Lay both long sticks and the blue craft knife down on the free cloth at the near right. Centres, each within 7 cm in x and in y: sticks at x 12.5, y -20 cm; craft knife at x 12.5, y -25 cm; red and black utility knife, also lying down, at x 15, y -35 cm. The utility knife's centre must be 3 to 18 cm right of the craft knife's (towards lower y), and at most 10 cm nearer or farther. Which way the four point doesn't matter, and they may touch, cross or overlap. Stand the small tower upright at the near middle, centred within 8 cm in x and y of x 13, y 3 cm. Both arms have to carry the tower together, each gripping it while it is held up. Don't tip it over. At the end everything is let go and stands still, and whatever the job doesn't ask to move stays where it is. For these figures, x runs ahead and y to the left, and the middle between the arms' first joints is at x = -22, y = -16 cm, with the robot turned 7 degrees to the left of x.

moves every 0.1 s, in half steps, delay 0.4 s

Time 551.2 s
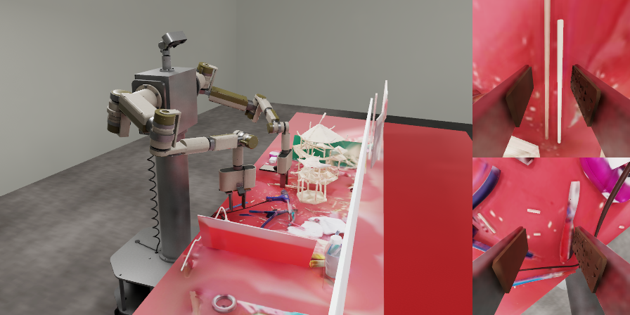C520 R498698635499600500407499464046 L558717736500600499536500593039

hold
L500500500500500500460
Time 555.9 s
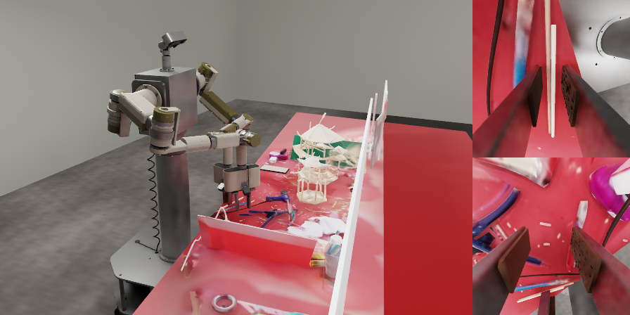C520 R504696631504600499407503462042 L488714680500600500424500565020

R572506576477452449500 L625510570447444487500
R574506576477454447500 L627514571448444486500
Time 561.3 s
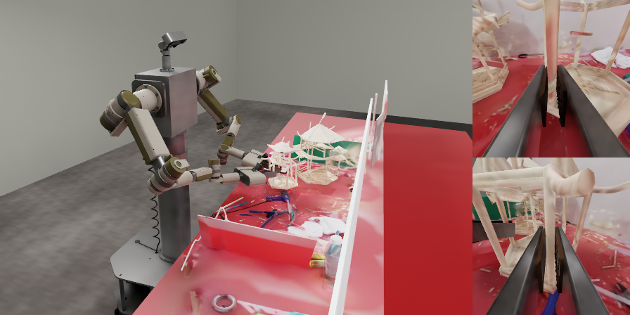C520 R540683697588509547547498412007 L549689722591523464463503407008

R421514545501494502494 L414514545500494500493
R445536530500494500494 L441536532500494500493
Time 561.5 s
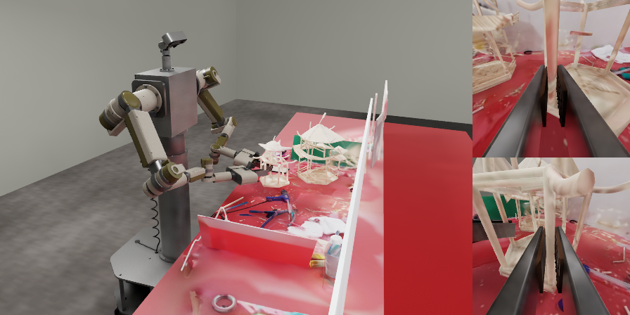C520 R531684702587509549549498413007 L539689728591523466465503406008

R468556518 L466558518
R486558507 L484556508
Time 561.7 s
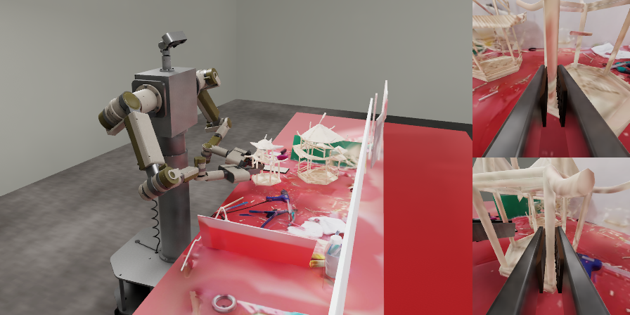C520 R521684707585510551552498414007 L529690733592523469467503406008

R495552504 L494550502
R498538501 L500536500
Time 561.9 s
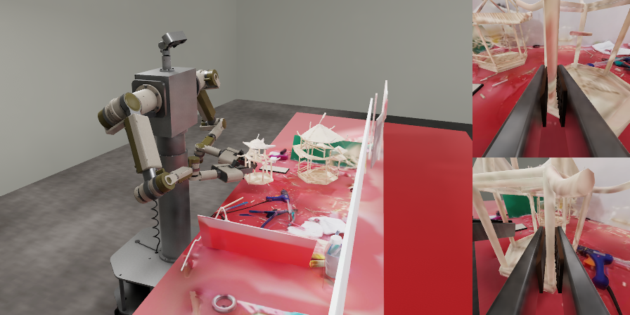C520 R514686712584510553554498416007 L521692738593523471469503405008

R498526501 L500526500
R498512501 L500514500
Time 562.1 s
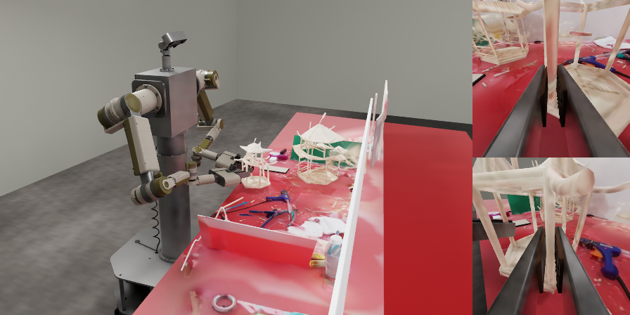C520 R511692713584510554554498416007 L518698739593523472470503405008

hold
hold
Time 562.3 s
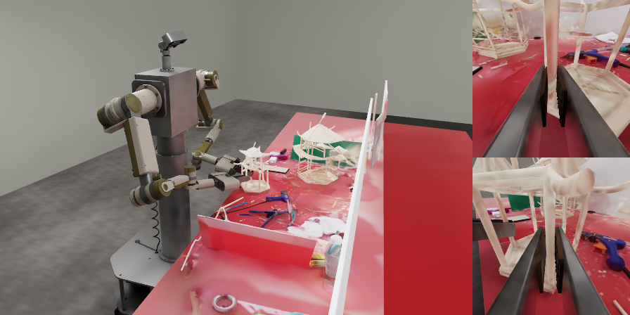C520 R511697713584510554554498416007 L518703739593523472470503405008

hold
R500500500500500500533 L500500500500498500532
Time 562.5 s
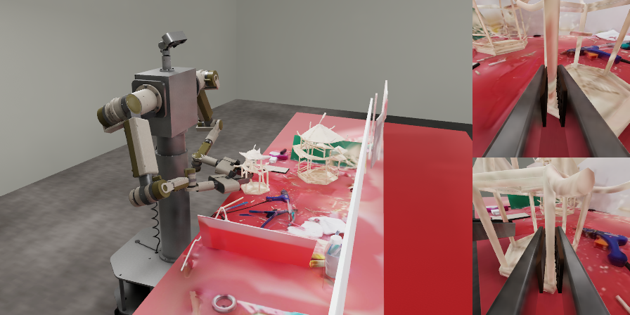C520 R511699713584510554554498416007 L518705739593523472470503405008

R500500500500500500533 L500500500500498500532
R500500500500500500517 L500500500498500501517
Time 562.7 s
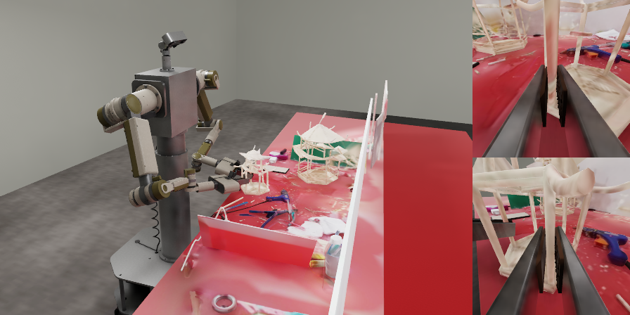C520 R511699713584510554554498416007 L518705739593523472470503405008

hold
hold
hold
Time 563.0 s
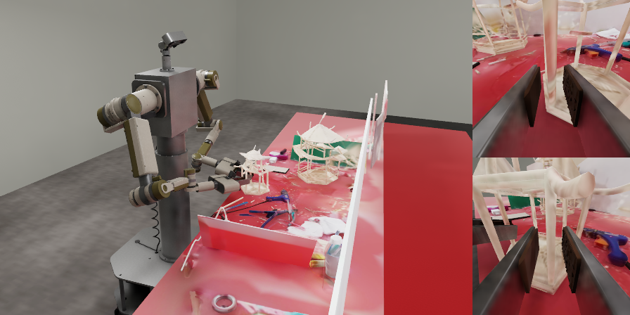C520 R511699713584510554554498416031 L518706739593523472471504405031

R487498492 L484496503
R472498482 L469492509
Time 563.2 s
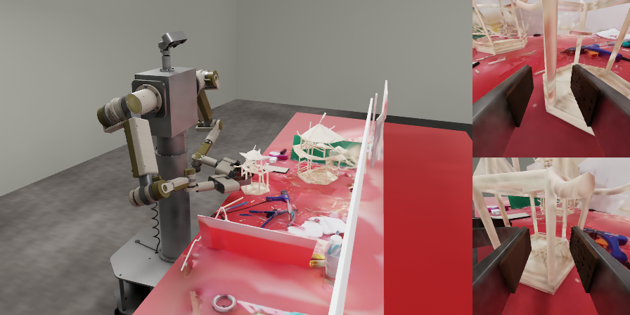C520 R511699713584510554554498416040 L518706739593523472471503405039

R458498470 L452490515
R447496466 L441486519
R456500471 L450490516
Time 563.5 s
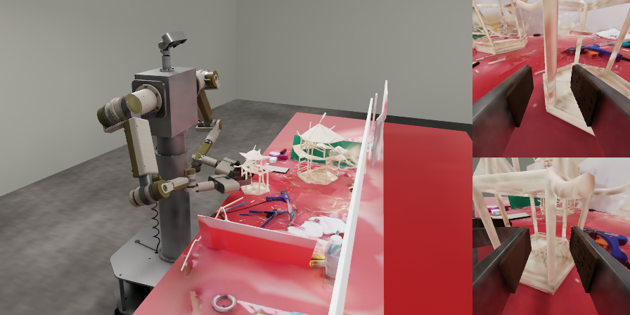C520 R510699713584509554555498416040 L517706739593523472471503404039

R469502477 L464494511
R483500487 L482498504
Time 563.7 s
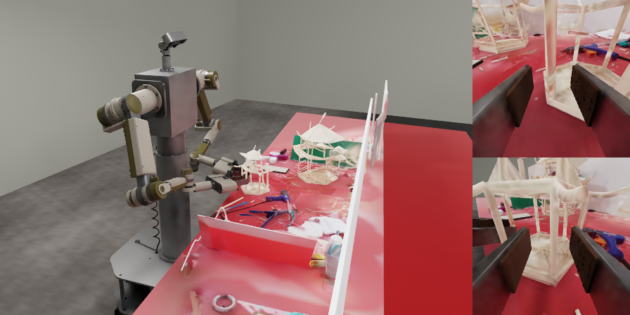C520 R507698711583509554555498416040 L513705741593523472471503404039

R496500495 L496500501
hold
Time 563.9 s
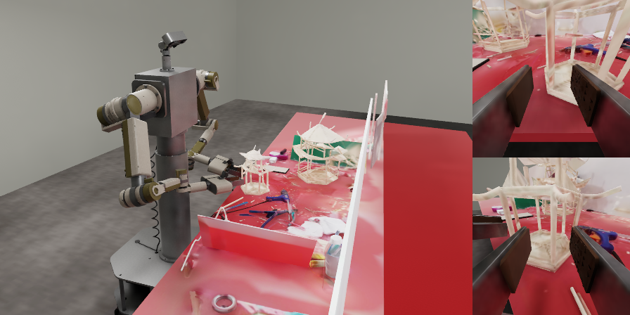C520 R502698708583509554555498416040 L507703742593523472471503404039

hold
hold
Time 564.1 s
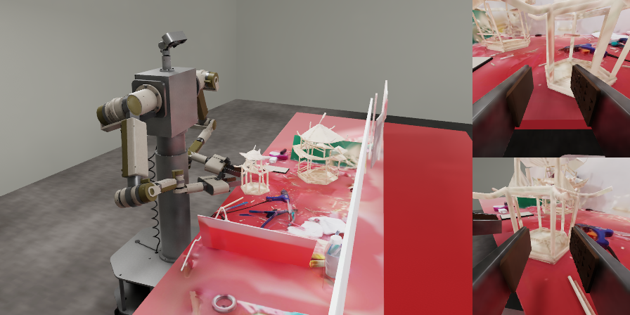C520 R499698706583509554555498416040 L504703743593523472471503404039

hold
hold
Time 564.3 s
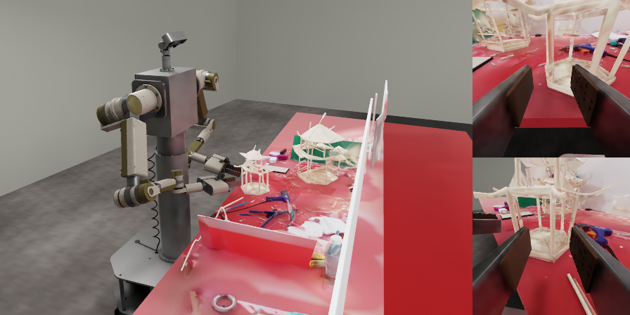C520 R498698706583510554555498416040 L504703743593523472471503404039

hold
hold
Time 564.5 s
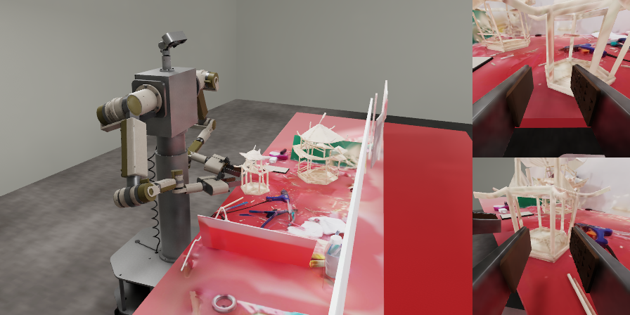C520 R498698706583510554555498416040 L504702743593523472471503404039

hold
hold
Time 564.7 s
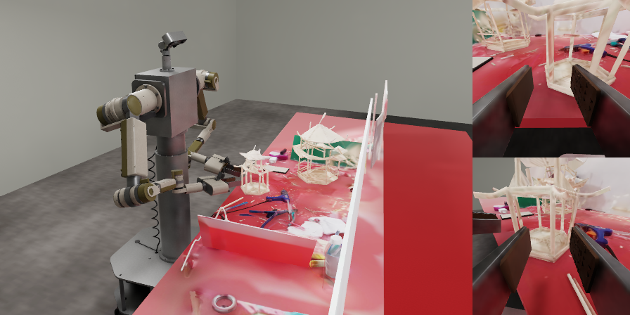C520 R498698706583510554555498416040 L504702743593523472471503404039

hold
hold
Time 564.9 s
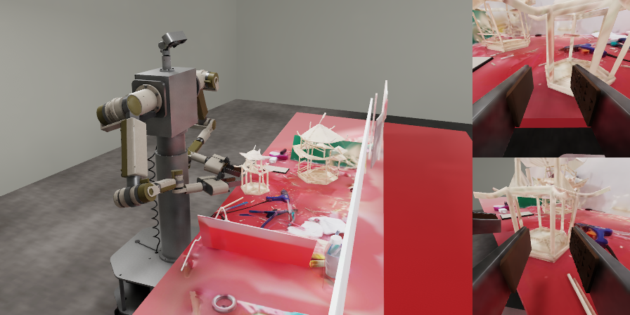C520 R498698706583510554555498416040 L504702743593523472471503404039

hold
hold
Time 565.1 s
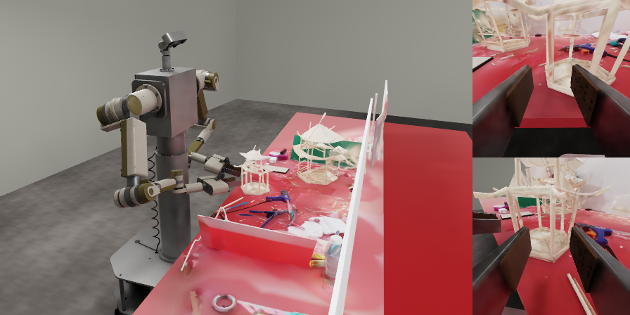C520 R498698706583510554555498416040 L504702743593523472471503404039

done
